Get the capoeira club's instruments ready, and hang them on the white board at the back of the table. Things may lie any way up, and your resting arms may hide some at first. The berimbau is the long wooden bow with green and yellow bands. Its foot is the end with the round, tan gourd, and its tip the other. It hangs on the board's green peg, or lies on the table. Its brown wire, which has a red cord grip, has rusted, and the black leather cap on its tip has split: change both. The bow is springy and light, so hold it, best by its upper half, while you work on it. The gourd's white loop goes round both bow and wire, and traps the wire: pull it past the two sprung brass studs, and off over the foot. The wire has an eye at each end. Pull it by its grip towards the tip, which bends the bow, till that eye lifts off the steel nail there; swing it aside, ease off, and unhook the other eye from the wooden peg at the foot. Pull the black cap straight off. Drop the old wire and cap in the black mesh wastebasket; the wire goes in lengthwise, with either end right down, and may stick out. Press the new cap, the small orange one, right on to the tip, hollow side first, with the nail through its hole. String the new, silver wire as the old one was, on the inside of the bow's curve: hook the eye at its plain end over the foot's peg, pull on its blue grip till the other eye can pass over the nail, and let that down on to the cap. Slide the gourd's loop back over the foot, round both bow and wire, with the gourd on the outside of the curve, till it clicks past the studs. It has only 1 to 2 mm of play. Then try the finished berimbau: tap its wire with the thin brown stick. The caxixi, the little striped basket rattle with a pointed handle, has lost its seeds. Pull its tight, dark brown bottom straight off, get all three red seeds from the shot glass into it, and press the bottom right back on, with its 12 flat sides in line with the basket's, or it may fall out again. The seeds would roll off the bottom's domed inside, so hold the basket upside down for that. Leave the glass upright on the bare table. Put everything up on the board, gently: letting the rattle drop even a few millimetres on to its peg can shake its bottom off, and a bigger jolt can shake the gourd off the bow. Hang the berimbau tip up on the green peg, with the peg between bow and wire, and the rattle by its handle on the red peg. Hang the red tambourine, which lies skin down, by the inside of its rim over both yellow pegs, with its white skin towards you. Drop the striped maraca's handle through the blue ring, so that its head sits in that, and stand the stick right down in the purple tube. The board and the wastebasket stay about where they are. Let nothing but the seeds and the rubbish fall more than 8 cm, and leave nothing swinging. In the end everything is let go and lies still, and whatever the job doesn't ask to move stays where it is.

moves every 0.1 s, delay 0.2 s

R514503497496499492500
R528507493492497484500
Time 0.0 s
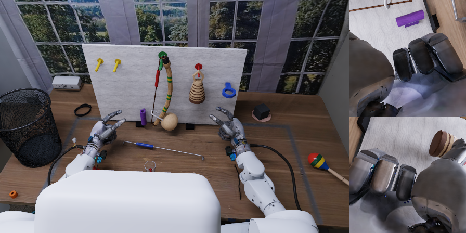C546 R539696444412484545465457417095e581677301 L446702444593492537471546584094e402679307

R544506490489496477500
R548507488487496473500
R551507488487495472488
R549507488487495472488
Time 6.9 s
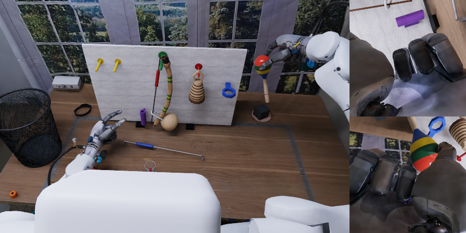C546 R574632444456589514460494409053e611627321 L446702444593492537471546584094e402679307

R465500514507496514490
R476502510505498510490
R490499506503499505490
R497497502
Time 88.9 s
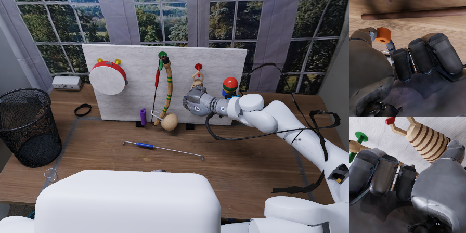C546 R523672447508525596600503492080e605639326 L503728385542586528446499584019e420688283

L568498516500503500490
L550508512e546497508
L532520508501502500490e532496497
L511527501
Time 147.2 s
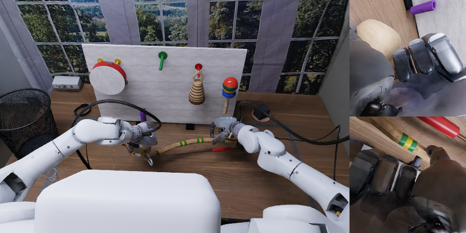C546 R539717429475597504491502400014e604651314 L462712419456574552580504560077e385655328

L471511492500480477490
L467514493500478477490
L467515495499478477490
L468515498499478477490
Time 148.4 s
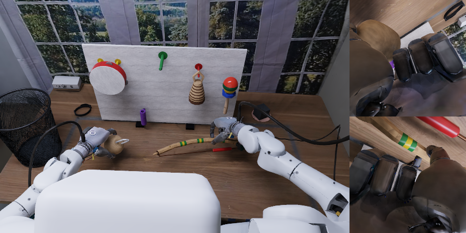C546 R539717429475597504491502400014e604651314 L431721425512593536482467593077e381667292

L471510521500478475490
L472510525501478475490
L472508528501478476490
L473507532501478476490
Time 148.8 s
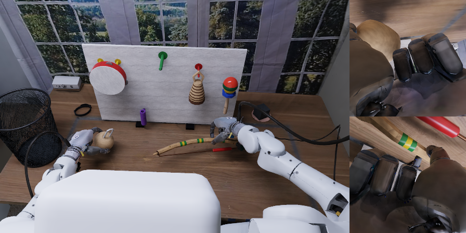C546 R539717429475597504491502400014e604651314 L419725433532585542445481581077e392676291

L472506536501478475490
L477510533501481479490
L482514529501485484490
L492516517501492491490
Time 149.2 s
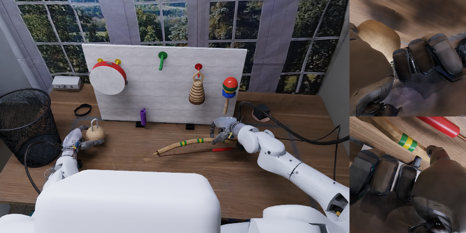C546 R539717429475597504491502400014e604651314 L409730445544572553421504561077e403682298

L498514508501498497490
L501507503
L501502501
L502499501500500500521
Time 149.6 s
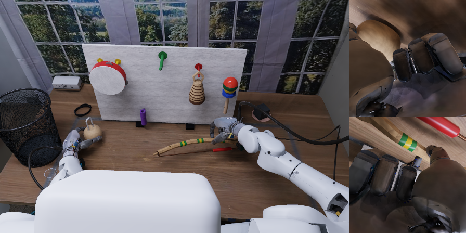C546 R539717429475597504491502400014e604651314 L406735449546568557417510555077e409683304

L502500501500500500521
L502500501500500500516
L502500501
L502499501
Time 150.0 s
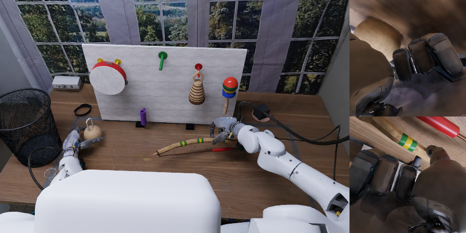C546 R539717429475597504491502400014e604651314 L406735449546568557417510555092e409683304

L502500501
L502500501
L502499501
L502499501
L502500501
L502500501
L502500501
L502499501
L502499501
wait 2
R486511503501501499490 L497489495500492500500
R471522507501502498490 L493478490500483500500
R457531507500502498490 L497469482500479499500
R456533509501503497490 L500467475500479499500
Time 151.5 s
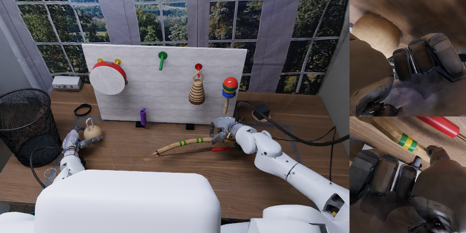C546 R534721431477597506489503401014e599655316 L404731448538569562411509544092e412685301

R466527507501502498490 L518478463500493501500
R475521505500501499490 L535492453499507503500
R491510505 L546505447496515505500
R497502503 L551508448496518505500
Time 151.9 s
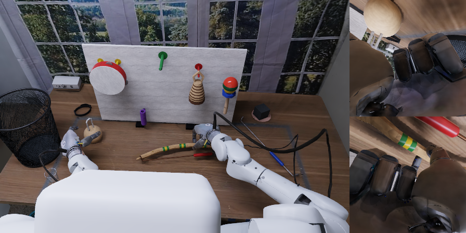C546 R520732434480598507486504401014e589664321 L410720435529569566406507533092e418687290

R500498502 L557505456496521506460
R501498501 L560505461496522506460e469487473
L564503471496523506472e468487489
L567503477496525507489
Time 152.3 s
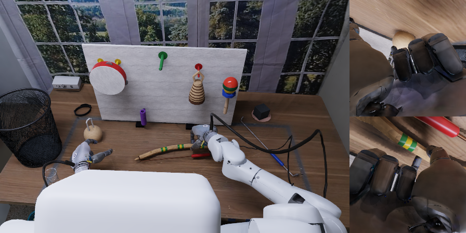C546 R519733434480598507486504401014e587665322 L431722417539575553418502557052e410685276

L570502488496525507500
L570501498497525507500
L570498511498525507500
L567498519498524507500
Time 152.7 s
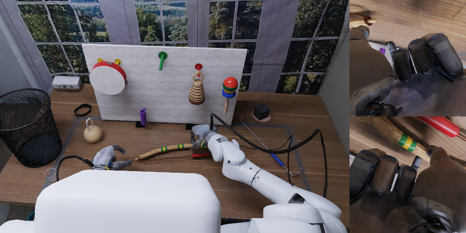C546 R519733434480598507486504401014e587665322 L458723411547582533442500582040e402682280

L563497529498523507500
L560496537498522507500
L550495542499518506500
L542493544500515504500
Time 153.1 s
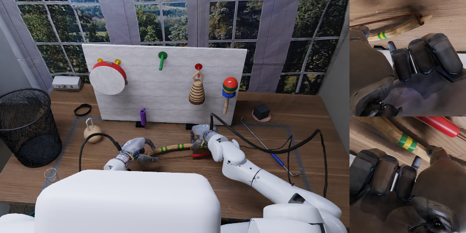C546 R519733434480598507486504401014e587665322 L484725419546588513472500596040e403681301

L530495536500510503500
L521497527499507503500
L511498514499504501500
L504498506
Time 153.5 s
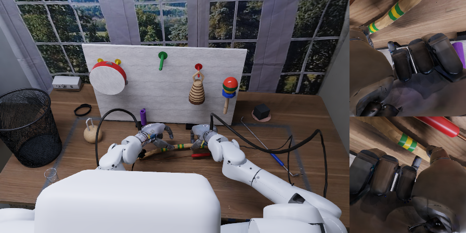C546 R519733434480598507486504401014e587665322 L497724432543590505488500599040e409678320

hold
hold
hold
hold
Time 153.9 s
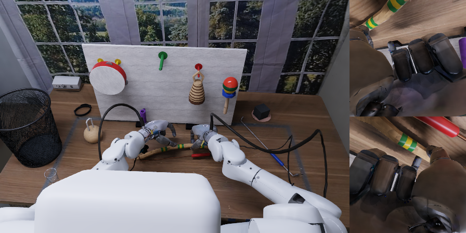C546 R519733434480598507486504401014e587665322 L498723434544590505489500599040e411677323

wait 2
L504509499
L507519498500499500500
L509525496
L510526497
L508520498
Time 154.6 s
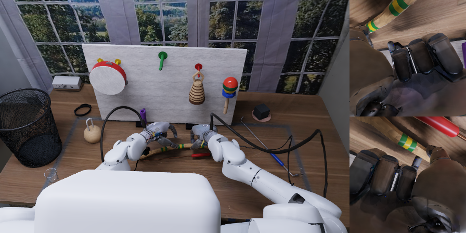C546 R519733435480598507486504401014e587665322 L500727434544590505488500599040e413677323

L505513499
L502504501501499501461
L500501501501499501461
L500501499500500500489
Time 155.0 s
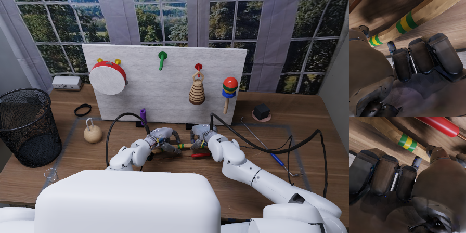C546 R519733434480598507486504401014e587665322 L503734433544590505488500599015e416678323

L499501499500500500489
L499500499500500500489
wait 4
R500501500500500500525
R500501500500500500525
R500500500500500500517
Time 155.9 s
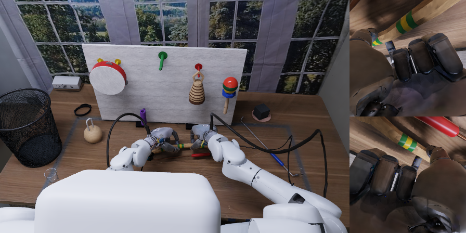C546 R519733435480598507486504401016e587665322 L503734433544590506487500599015e417678323

hold
hold
hold
hold
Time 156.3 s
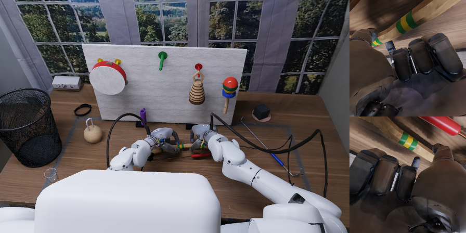C546 R519733435480598507486504401032e588664322 L503734433544590505488500599015e417678323

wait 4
R502490499
R504479499
R513466493499495501500
R520460485498490502500
R530476481497486503500
R531498476496483504500
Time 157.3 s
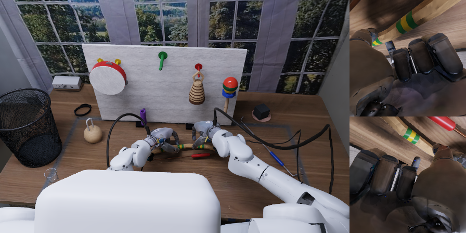C546 R524722431479598504493502400032e594659320 L503734433544590505488500599015e417678323

R528514482496488502489
R520518490497494501489
R507511495499497501500
R503506498
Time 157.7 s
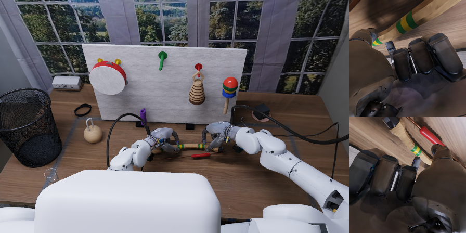C546 R533723424475597495512498401024e603651316 L503734433544590505488500599015e417678323

R501502499
hold
hold
hold
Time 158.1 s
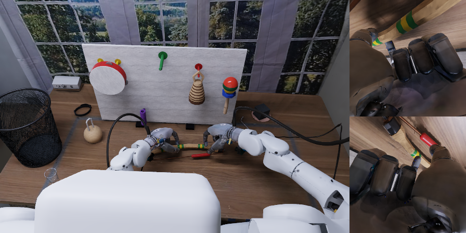C546 R534724423474597494513498401024e602652316 L503734433544590505488500599015e417678323

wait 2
R498509498
R497518497500501500500
R495523496
R495524496
R497517498
R498511498
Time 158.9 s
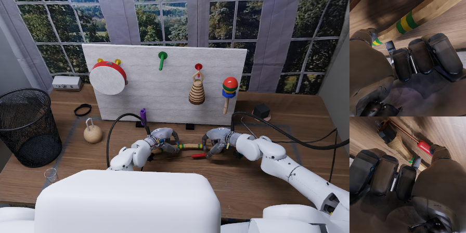C546 R532731423474597495512498401024e601654316 L503734433544590505488500599015e417678323

R499504499500500500477
R499501499500500500477
R499501499500500500493
R499501499500500500493
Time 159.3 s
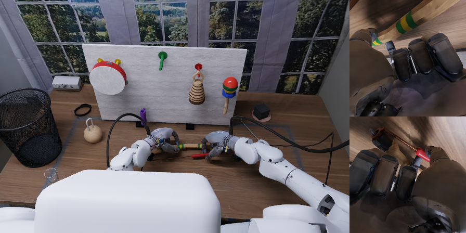C546 R532734422474597495511498401010e600656316 L503734433544590505488500599015e417678323

R499500499499500500493
hold
hold
hold
hold
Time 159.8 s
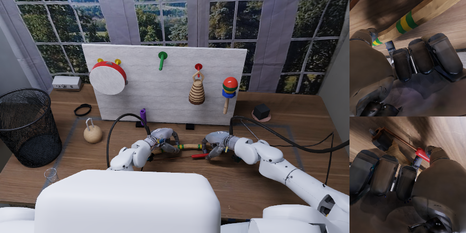C546 R532734422475597494511497401010e600656316 L503734433543590505488500599015e417678323

R503500498500497500493
R507500496500495501493
R508500496500495500493
R506501498
R506501497500498500493
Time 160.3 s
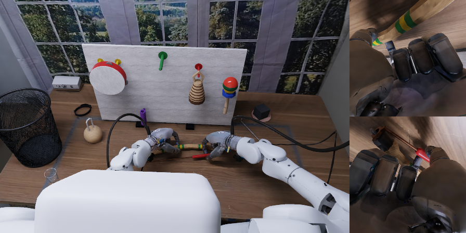C546 R533734421474596493517497401010e600655316 L503734433544590505488500599015e417678323

R507501496500497500493
R508501496500496500493
R508501497500496500493
R506502498
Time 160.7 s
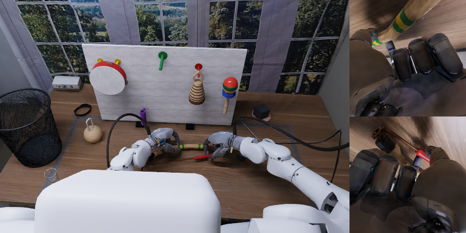C546 R535734420474596492521498402010e601654316 L503734433544590505488500599015e417678323

R504501499
R502501500
R502501500
R502501500
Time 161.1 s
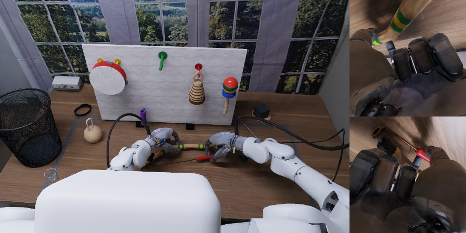C546 R536734419474596492523498403010e601654315 L503734433544590505488500599015e417678323

R502501500
R502501500
R502501500
R502501500
hold
R495499496500507499493
R489498492500515499493
R482499494500515500494
R480499500500514501494
R479497504500507501494
R478496503
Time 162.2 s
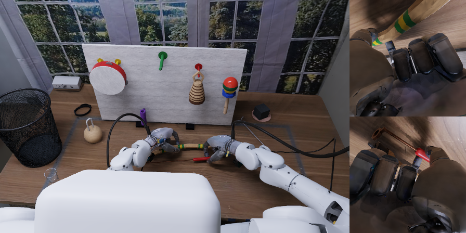C546 R532735418475597497502497400010e601656312 L503734433544590505488500599015e417678323

R477496502501498500494
R475498499
R479498489
R486498483500498501494
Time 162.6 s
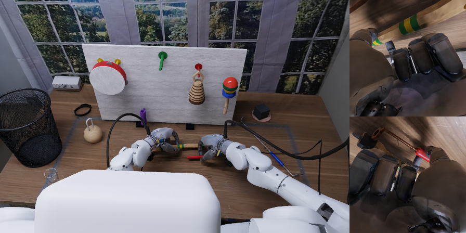C546 R525734419475597497501498400010e599659312 L503734433544590505488500599015e417678323

R492498486
R496498489
R497497490
R497497490
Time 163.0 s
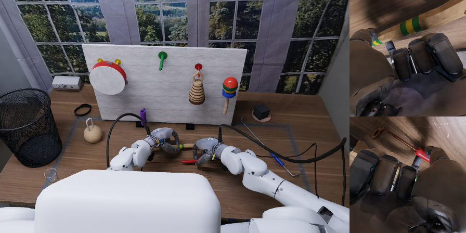C546 R522734414475597497503497400010e599660310 L503734433544590505488500599015e417678323

R496497491
R497497493
R497497493
R498497493
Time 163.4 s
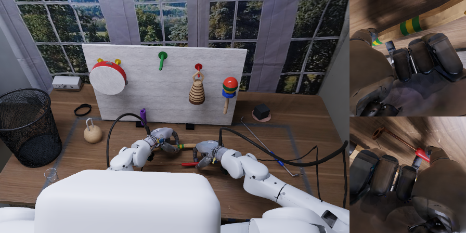C546 R521734410475597496503497400010e600659308 L503734433544590505488500599015e417678323

R497497494
R497497497
R497497499
R498497501
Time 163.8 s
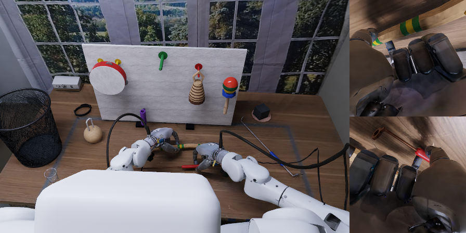C546 R521734407475597496503497400010e601659306 L503734433544590505488500599015e417678323

R498497501
R498497501
R498497501
R498497501
R498497501
R498498500
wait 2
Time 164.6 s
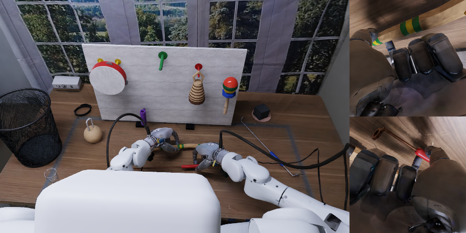C546 R521734408475597497503498400010e601659306 L503734433544590505488500599015e417678323

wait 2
R484498495500501500494
R468497489500502500494
R448496478500502501494
R440496473501503501494
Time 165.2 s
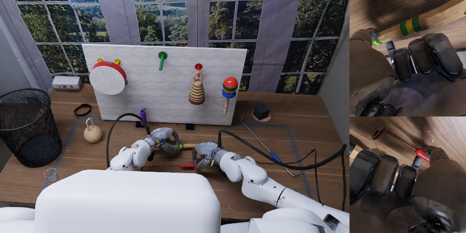C546 R516732407475597499500499400010e598662306 L503734433544590505488500599015e417678323

R435495471501502501494
R435496471500502500494
R452507478
R467517484500500501494
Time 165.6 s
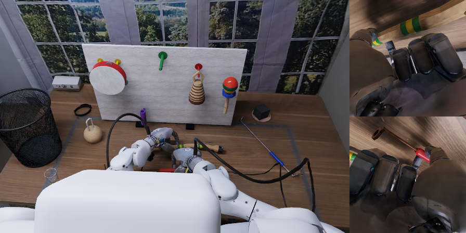C546 R493730398476597502494501400010e586672306 L503734433544590505488500599015e417678323

R489523493
R497520495
R500511498
R499504498
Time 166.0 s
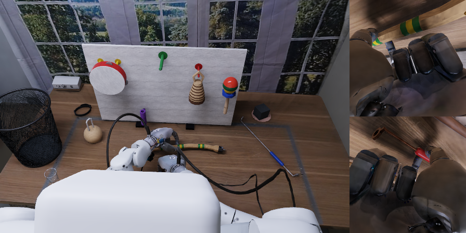C546 R484735395475597503494501400010e578677306 L503734433544590505488500599015e417678323

R498501499499500500517
R499501499499500500517
R499501499500500500511
hold
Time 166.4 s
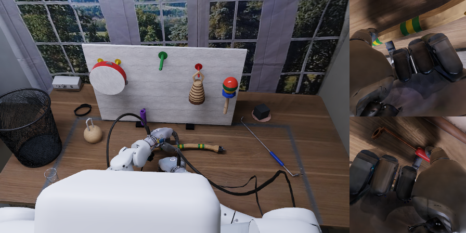C546 R484737395475597502494500400019e578678306 L503734433544590505488500599015e417678323

Re502498504
Re502498504
hold
hold
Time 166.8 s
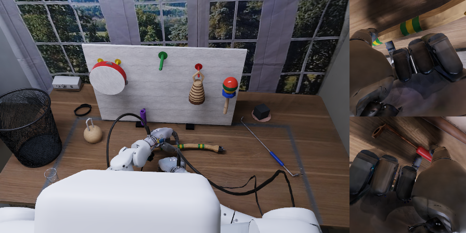C546 R484737395475597502494501400021e578677306 L503734433544590505488500599015e417678323

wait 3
R503488500
R507475500
R520469499501501500519
R533469497501502500519
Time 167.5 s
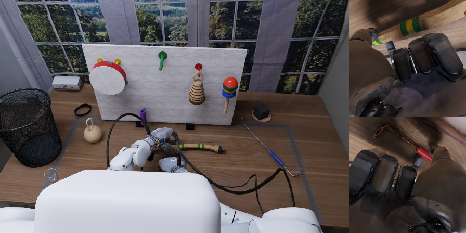C546 R486734393475597501494499400021e582675306 L503734433544590505488500599015e417678323

R550481501500504501509
R560489507499505501500
R566493520499506500500
R563491528501505500500
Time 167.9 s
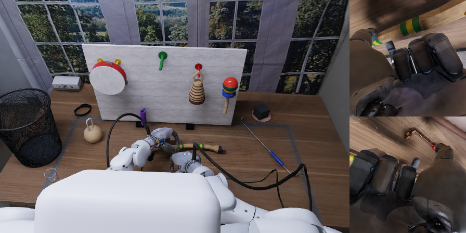C546 R504726393475597501490498401039e593668303 L503734433544590505488500599015e417678323

R561491537501505500500
R561495540500506499500
R558494547501506499500
R555494549501505500500
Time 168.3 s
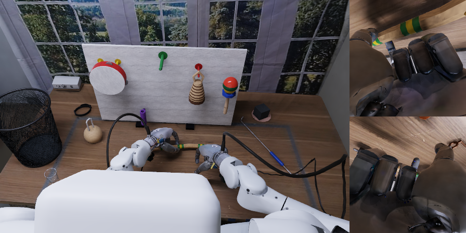C546 R528724405474597501483497401039e603658301 L503734433544590505488500599015e417678323

R549493549501504500500
R543494548500504499500
R530495537500503500500
R521496528
